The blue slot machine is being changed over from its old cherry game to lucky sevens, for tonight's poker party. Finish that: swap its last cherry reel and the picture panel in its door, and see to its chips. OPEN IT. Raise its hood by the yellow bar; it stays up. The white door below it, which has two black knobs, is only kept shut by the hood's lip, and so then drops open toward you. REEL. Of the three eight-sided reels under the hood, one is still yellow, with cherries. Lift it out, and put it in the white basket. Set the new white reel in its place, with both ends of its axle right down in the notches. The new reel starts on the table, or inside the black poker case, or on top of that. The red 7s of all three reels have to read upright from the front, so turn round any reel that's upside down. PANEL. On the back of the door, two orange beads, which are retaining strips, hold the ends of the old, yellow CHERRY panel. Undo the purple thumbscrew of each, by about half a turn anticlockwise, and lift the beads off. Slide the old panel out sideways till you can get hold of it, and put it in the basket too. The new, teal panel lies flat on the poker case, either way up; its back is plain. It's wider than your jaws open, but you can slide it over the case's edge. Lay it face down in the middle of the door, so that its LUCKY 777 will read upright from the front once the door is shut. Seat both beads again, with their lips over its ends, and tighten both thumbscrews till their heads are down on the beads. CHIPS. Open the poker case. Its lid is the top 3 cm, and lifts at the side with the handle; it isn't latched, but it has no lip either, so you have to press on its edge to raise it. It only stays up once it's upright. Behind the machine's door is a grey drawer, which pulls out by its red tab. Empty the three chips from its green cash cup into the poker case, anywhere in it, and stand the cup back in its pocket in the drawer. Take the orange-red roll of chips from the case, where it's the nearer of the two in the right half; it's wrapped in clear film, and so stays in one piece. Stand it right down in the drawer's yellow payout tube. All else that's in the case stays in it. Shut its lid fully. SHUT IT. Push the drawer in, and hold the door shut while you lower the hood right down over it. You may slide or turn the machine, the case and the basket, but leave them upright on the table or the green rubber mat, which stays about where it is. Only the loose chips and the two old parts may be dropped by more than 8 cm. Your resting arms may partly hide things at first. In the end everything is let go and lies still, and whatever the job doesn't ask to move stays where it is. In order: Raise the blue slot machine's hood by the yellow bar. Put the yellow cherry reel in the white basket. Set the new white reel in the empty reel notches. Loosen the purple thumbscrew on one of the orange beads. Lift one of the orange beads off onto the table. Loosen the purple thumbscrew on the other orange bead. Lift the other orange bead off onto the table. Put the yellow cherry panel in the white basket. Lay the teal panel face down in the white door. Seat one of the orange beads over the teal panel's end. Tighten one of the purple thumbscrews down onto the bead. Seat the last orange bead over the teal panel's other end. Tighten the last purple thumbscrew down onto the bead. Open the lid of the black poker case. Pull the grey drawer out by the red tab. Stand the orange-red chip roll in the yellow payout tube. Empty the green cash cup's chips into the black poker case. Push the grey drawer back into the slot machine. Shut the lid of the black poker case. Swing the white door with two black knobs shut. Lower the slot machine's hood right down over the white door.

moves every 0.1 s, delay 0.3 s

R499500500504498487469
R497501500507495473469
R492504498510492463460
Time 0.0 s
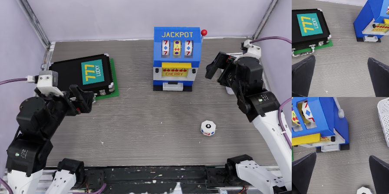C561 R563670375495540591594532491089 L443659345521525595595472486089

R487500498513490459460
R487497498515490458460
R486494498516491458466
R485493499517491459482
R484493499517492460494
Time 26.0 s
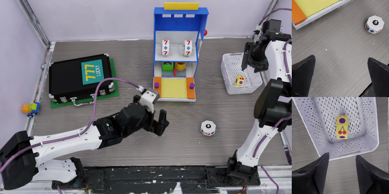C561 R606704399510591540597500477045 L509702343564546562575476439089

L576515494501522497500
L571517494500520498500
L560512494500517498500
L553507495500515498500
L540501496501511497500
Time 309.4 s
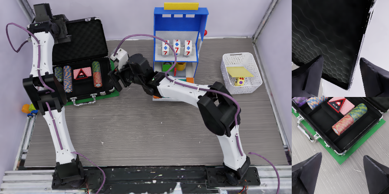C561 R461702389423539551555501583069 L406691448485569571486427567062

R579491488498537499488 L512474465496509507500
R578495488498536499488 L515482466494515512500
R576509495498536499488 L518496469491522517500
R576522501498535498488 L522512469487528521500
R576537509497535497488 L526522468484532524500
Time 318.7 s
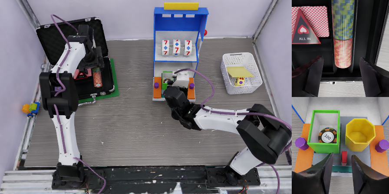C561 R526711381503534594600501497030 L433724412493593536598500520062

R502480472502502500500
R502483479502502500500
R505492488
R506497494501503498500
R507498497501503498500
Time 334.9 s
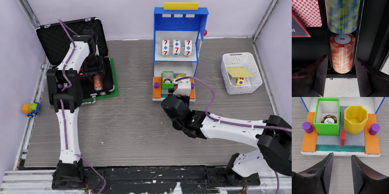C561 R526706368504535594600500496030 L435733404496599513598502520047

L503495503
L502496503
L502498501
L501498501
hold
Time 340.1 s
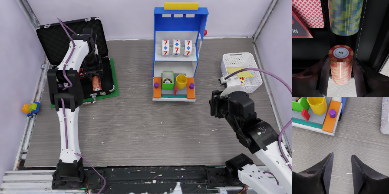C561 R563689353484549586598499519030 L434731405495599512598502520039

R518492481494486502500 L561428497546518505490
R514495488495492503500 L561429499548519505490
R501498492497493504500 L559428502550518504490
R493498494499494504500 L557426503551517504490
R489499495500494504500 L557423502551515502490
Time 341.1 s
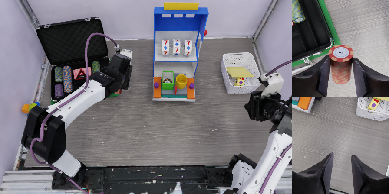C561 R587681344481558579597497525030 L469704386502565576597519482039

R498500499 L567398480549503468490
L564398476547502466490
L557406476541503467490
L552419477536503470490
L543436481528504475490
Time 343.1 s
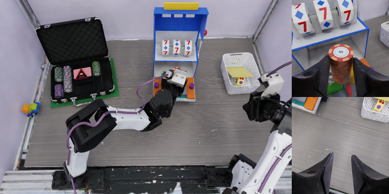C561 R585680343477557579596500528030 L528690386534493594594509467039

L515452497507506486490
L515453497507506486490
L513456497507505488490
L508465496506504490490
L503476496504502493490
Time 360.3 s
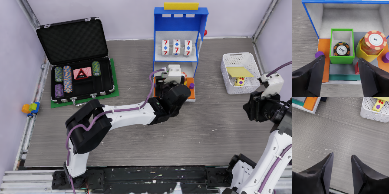C561 R585680343478558579596500527030 L518703383501527596600499499057

L506510512
L505511511499503501500
L504510508499503501500
L505507505499503500500
L505505502499503500500
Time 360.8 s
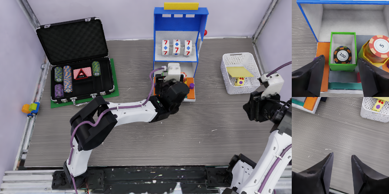C561 R585680343478558579596500527030 L518707387501527596600500499057

L505505501499503500500
L505505501
L505505501499503500500
L504505501
L503504501
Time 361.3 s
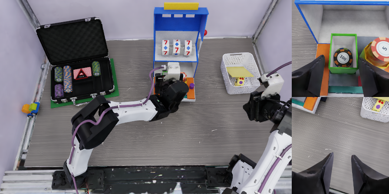C561 R585680343478558579596500527030 L518708389501527596600500499057

L501501500
hold
hold
hold
hold
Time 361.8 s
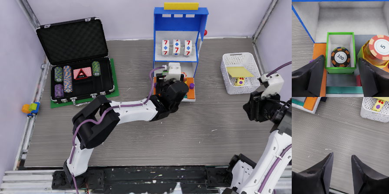C561 R585680343478558579596500527030 L519709389503528596600500497057

L499500500500500501494
L499500500500499501494
L499500500500499500488
L499500500500499500488
L499500500500499500488
L499500500500500500488
L499500500500500500494
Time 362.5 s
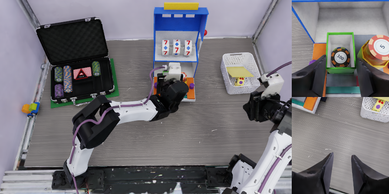C561 R585680343478558579596500527030 L520709389503528596600500497050

L499500500500500500494
L498494499499499501494
L497489498499499502504
L496480496498499503500
L495472494
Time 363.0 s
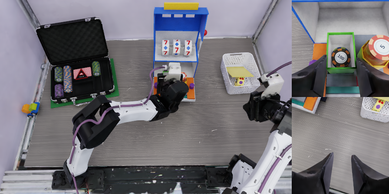C561 R585680343478558579596500527030 L519709389503528596600500497048

L493460488
L490449483
L483442480501499500500
L481439478502498499500
L469443474501498502500
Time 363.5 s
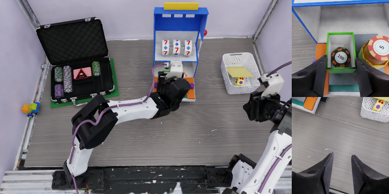C561 R585680343478558579596500527030 L519707389502531595600505496048

L458449471500497505500
L448458474500496506500
L441467477500496507500
L436486485499497510500
L434499491497498512500
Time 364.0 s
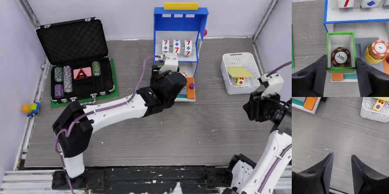C561 R585680343478558579596500527030 L512689382501532595600506497048

L426509500497498514500
L423513503496499514500
L422514503497501513500
L425510505498502511500
L429508506499503510500
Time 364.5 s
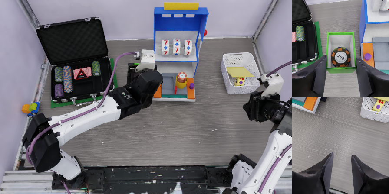C561 R585680343478558579596500527030 L486681378493532594599515502048

L432507507500504510500
L433507508500504510500
L434508509501505510500
L439508514503504509500
L443509519504504509500
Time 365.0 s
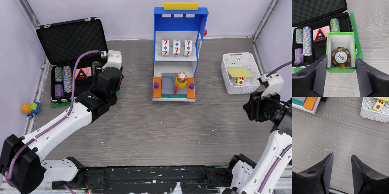C561 R585680343478558579596500527030 L452686381482535592595529507048

L452516525504503509500
L457522530504503509500
L468530530502503508500
L474532527501503507500
L484523519502502505500
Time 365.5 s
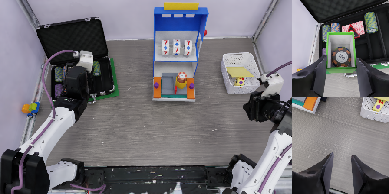C561 R585680343478558579596500527030 L423692385471535589591540513048

L488516514502502503500
L496506508504502501500
L499501505504503501500
L503498503504503500500
L504499502503503500500
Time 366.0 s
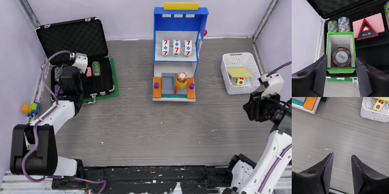C561 R585680343478558579596500527030 L412705392467538586587547513048

L503500501502502500500
L503501500502502500500
L503501500
L502501500
L502499501
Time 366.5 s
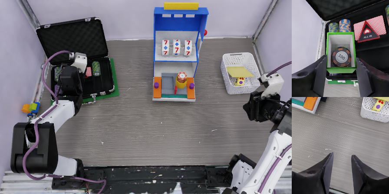C561 R585680343478558579596500527030 L411704393467536587587547513048

L501498501
hold
hold
hold
hold
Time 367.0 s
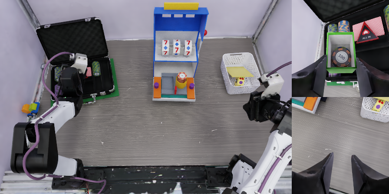C561 R585680343478558579596500527030 L412705393468535588587547513048

L499502498493501513500
L498503498486503525500
L499504499481504534500
L501504501478505538500
L500499504479505540500
L499494506480504540500
L499493506480505540500
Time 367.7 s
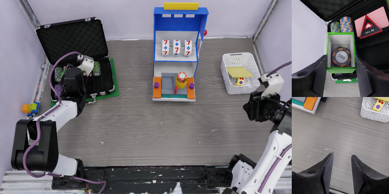C561 R585680343478558579596500527030 L412706393467537587580560505048

L500493506479505539500
L501494505479506537500
L502495506479507535500
L502497505479509532500
L503499505479510530500
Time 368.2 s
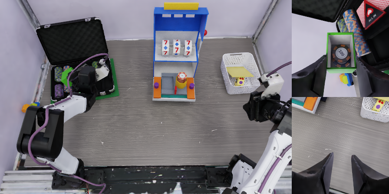C561 R585680343478558579596500527030 L416709395458542581541588476048

L503500504480511528500
L504500504480512526500
L503500504480512525500
L503500504479512524500
L504500505479513524500
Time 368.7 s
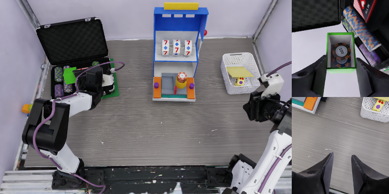C561 R585680343478558579596500527030 L418711397456545577506588452048

L505501505478513523500
L506503504478514523500
L506504504478514523500
L506504504478514522500
L506504504478514522500
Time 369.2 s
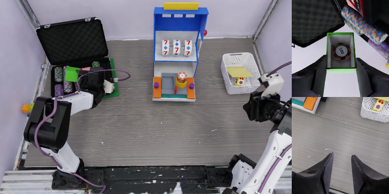C561 R585680343478558579596500527030 L419712398455551574476573436048

L506502505483511517500
L506501504487508513500
L504502503490505509500
L503501502493503506500
L502500501494501504500
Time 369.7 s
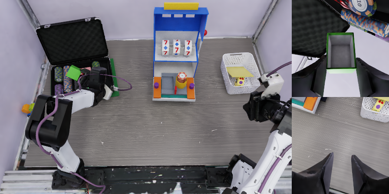C561 R585680343478558579596500527030 L420713399455555570453552429048

L502500501496500503500
L502500501496500502500
L501500500497500502500
L499501499497499502500
L498501498
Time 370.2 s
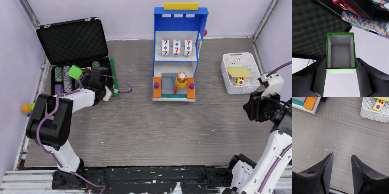C561 R585680343478558579596500527030 L421714400455557569447545428048

L498500499
L499499499
L499499499
hold
hold
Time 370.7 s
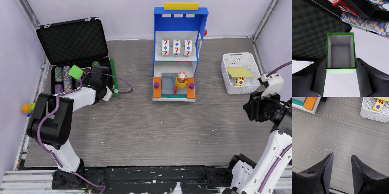C561 R585680343478558579596500527030 L422714400454559567446541427048

hold
hold
hold
L498494500509494490500
L496488499518488481500
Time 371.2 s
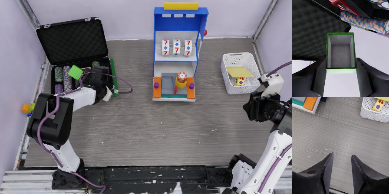C561 R585680343478558579596500527030 L421714400453558567446541426048

L494481499525484474500
L492474498529482470500
L492470496531482470500
L492468495531483470500
L494475493527484471500
L497482490523485473500
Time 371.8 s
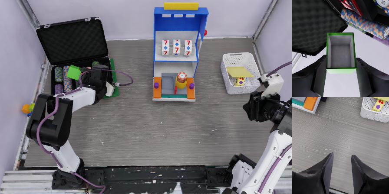C561 R585680343478558579596500527030 L421712399454555569462558428048

L511487486520486471500
L525488483520487469500
L545485480520489465500
L560481479522490462500
L567476481523490460500
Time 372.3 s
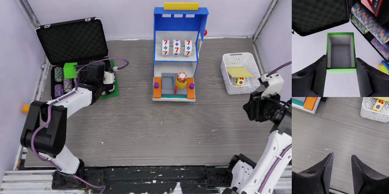C561 R585680343478558579596500527030 L421703398456547576501585448048

L567472482523489458500
L565474482522489458500
L564475481520489458500
L564477480517490457500
L564477481515491457500
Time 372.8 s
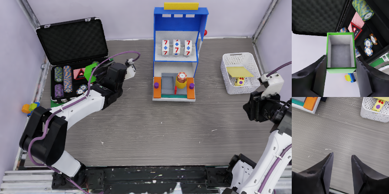C561 R585680343478558579596500527030 L447698392470543585540587470048

L564479482512492456500
L564483484509493456500
L565486485507494457500
L565486485506495457500
L562485485506496460500
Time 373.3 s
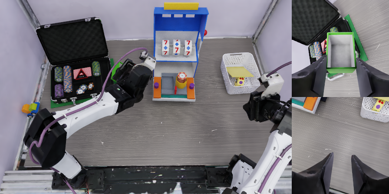C561 R585680343478558579596500527030 L476688385485536592579560489048

L559484486506497462500
L551487491505497468500
L546489496505498473500
L537494505504499480500
L530498511504499485500
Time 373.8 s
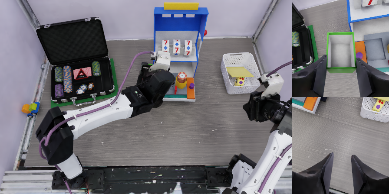C561 R585680343478558579596500527030 L502683379500532595598519494048

L525504521503499491500
L523509528502499494500
L518509527502499496500
L513509523501499497500
L506502516501500497500
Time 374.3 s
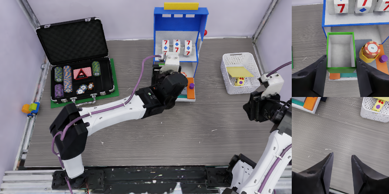C561 R585680343478558579596500527030 L515685381504529596600503495048

L504494510501501496500
L505498509502502494500
L506505511503502493500
L505515512503502494500
L503528510501502497500
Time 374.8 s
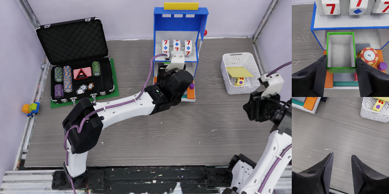C561 R585680343478558579596500527030 L519690386502529596600503497048

L500537507
L499537505
L498533504498503501500
L497530503498502501500
L498522503
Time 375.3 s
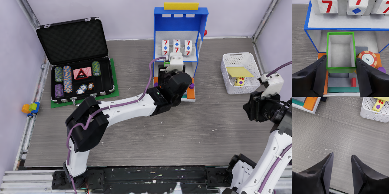C561 R585680343478558579596500527030 L520695389503526596600499498048

L498516502
L498511502
L497509502
L497509502
L497509502
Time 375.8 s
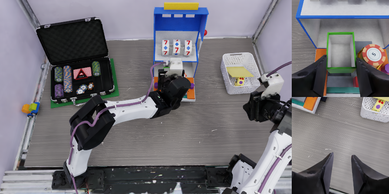C561 R585680343478558579596500527030 L520702389502527596600500497048

L497509501
L499505501
hold
hold
hold
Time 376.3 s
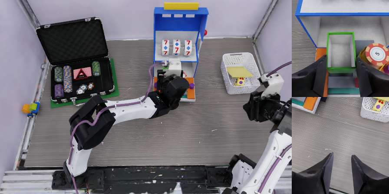C561 R585680343478558579596500527030 L519704390503528596600500497048

hold
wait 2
L500500497501501500500
L501501494502501499500
L501504494
L503504494
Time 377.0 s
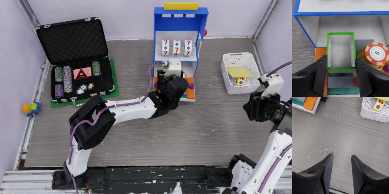C561 R585680343478558579596500527030 L520704390504528596600500496048

L502502497
L502505497501501499500
L502505497
L503503497
L503502497
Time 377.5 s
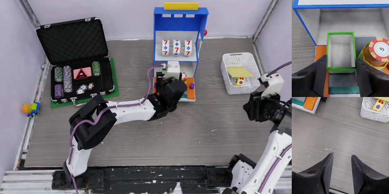C561 R585680343478558579596500527030 L519707389505527596600499495048

L503502497
L503502497
L503502497
L503502497
L502502497
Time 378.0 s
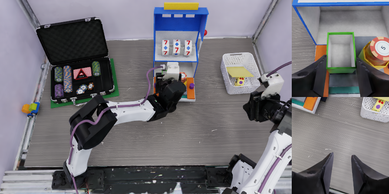C561 R585680343478558579596500527030 L518707389505527596600499495048

L502501498
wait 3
L500499500500500500514
L500499500500500500509
L500500500500500500507
hold
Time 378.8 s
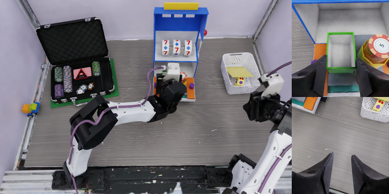C561 R585680343478558579596500527030 L519708388505527596600499494048

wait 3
L498496493500499501500
L496492486499498502500
L495486479499498502500
L491481475499497502500
L488469473500496500500
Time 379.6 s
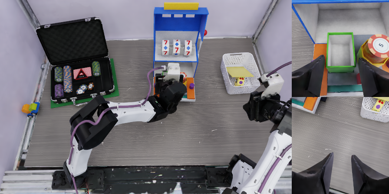C561 R585680343478558579596500527030 L520708388506527596600500494057

L487463471500496499500
L489463475501497498500
L491467481501497497500
L491476490501497498500
L490484496501496499500
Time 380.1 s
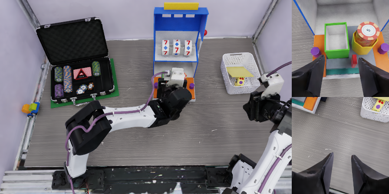C561 R585680343478558579596500527030 L521703378507528596600502492057

L490486499501496498500
L491485500501496498500
L492485500501496497500
L492484500502497497500
L494484500502497497500
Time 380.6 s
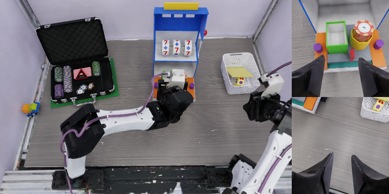C561 R585680343478558579596500527030 L521699374507528596600502492057

L496486501502498497500
L497493501
hold
hold
L501502501
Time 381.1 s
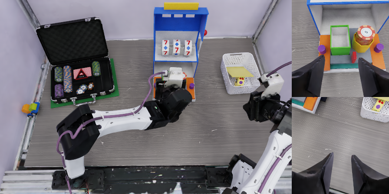C561 R585680343478558579596500527030 L519695374505527596600500494057

L501502501
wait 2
L501501500
L502501500
L502501500
hold
R501500513504514500500 L490502506498498494500
R502500525508528501500 L479502512496496488500
R480504537514531504500 L459501519493493480504
R465500545521533506500 L438501525491490475500
R451502548523530508500 L428499527490489473507
R446506551521529511500 L428500525490489472500
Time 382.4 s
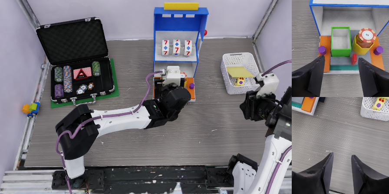C561 R582684346482558580598499522030 L517695376504527596600494497057

R440510550520528511500 L433504523490491472506
R434513548519525511500 L435510522489492473500
R442513545518524509495 L436511523489492472506
R447509542518523509495 L438509525490492471500
R453507534516518508500 L440508528491491470500
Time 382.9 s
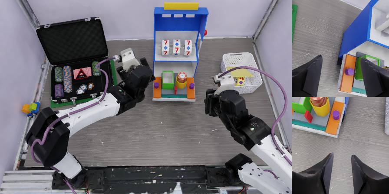C561 R556692356486548586599500517030 L489691389495533594592465517065

R457502527515514508500 L443507531492490470500
R466493522513511507500 L446505536494489469500
R472487519511508506500 L450499543496488468500
R483483514509507506500 L451500548498488467500
R491483509508506505500 L450502548498487467500
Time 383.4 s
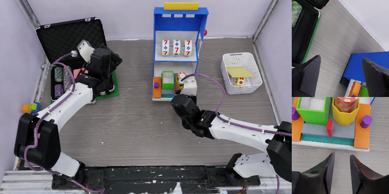C561 R532710367500544590600495502025 L455691403487545589567438541070

R496483506507505504500 L449502548499487468500
R497484505507505504500 L449501548500486468500
R497485504506504503500 L452500546501487470500
R498486504505504503500 L455501542501487472500
R498488504504503503500 L463503535501490477500
